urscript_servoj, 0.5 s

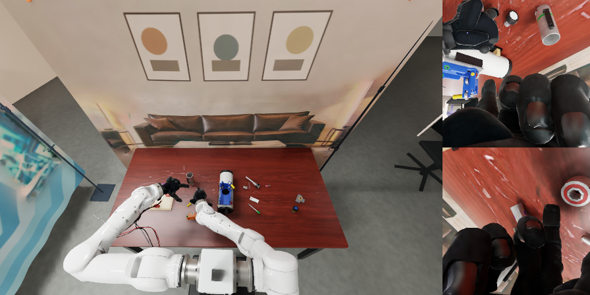R joints -61 -100 25 -56 -105 17 28, 460 148 18, 5 -17 -98, -97 -24 -1, 35, tips -56 -133 167, -29 -172 164, -30 -151 102, -14 -149 95, -3 -130 70. L joints 93 -5 -78 -112 23 -20 -8, 411 253 245, -14 -40 -91, 94 -34 0, 73, tips -57 112 204, -35 196 198, -1 133 118, 2 131 100, 14 126 83. Camera -71 -30 1282, 63 4 -77, 4 -100 -2
servoj([-1.0700, -1.7487, 0.4289, -0.9689, -1.8287, 0.3043, 0.4804]) # right
rq_move(163) # right
set_thumb([-0.056, -0.133, 0.167]) # right
set_index([-0.029, -0.172, 0.164]) # right
set_middle([-0.030, -0.151, 0.102]) # right
set_ring([-0.014, -0.149, 0.095]) # right
set_little([-0.003, -0.130, 0.070]) # right
servoj([1.6304, -0.0911, -1.3641, -1.9630, 0.4053, -0.3415, -0.1428]) # left
rq_move(54) # left
set_thumb([-0.057, 0.112, 0.204]) # left
set_index([-0.035, 0.196, 0.198]) # left
set_middle([-0.001, 0.133, 0.118]) # left
set_ring([0.002, 0.131, 0.100]) # left
set_little([0.014, 0.126, 0.083]) # left

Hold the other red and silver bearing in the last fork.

servoj([-1.0735, -1.7540, 0.4297, -0.9407, -1.8258, 0.3118, 0.4569]) # right
rq_move(155) # right
set_index([-0.028, -0.172, 0.163]) # right
rq_move(48) # left
set_thumb([-0.057, 0.113, 0.204]) # left
set_index([-0.034, 0.196, 0.198]) # left
